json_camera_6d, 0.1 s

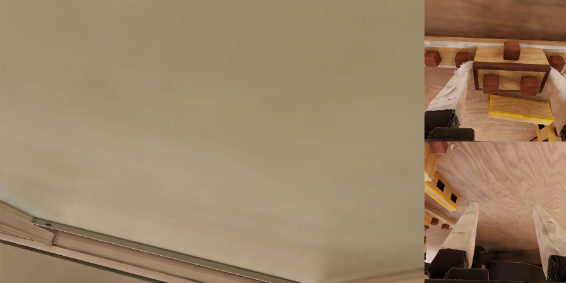R -259 -30 987, 21 21 95, -78 -55 30, 50. L -56 7 1019, -1 46 89, -17 87 -45, 63. Camera 952, 0 -46 -89
{"right": {"position": [-0.259, -0.030, 0.987], "rotation": [-0.589, 0.807, -0.043, -0.779, -0.553, 0.296], "gripper": 0.050}, "left": {"position": [-0.056, 0.007, 1.019], "rotation": [0.986, 0.153, -0.069, -0.168, 0.875, -0.455], "gripper": 0.063}}

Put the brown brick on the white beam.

{"right": {"position": [-0.259, -0.030, 0.987], "rotation": [-0.589, 0.807, -0.043, -0.779, -0.552, 0.296], "gripper": 0.050}, "left": {"position": [-0.047, 0.012, 1.027], "rotation": [0.987, 0.139, -0.085, -0.162, 0.876, -0.454], "gripper": 0.023}}
